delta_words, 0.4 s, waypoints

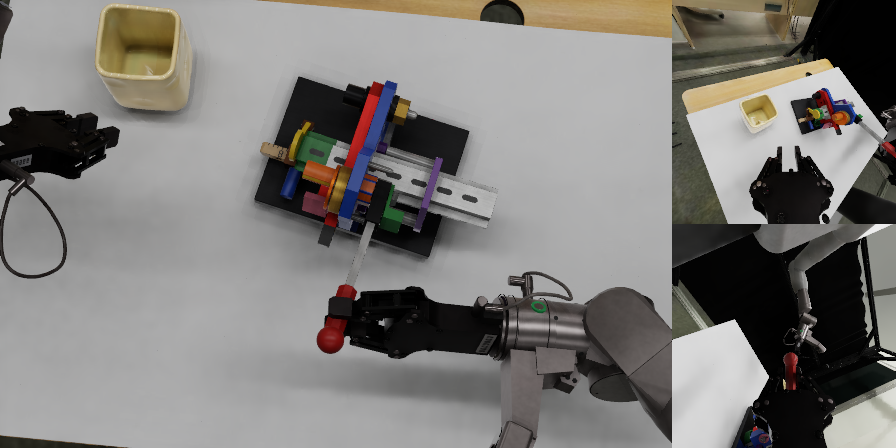R 3 905 106, -99 -12 9, 14 -91 39, 21. L -219 915 277, 59 70 40, 77 -34 -54, 22. Camera 1087, 0 98 20, 100 0 0

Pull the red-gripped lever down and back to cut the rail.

R left 2 near 1 tipaway 0 close 2 L right 0 open 1
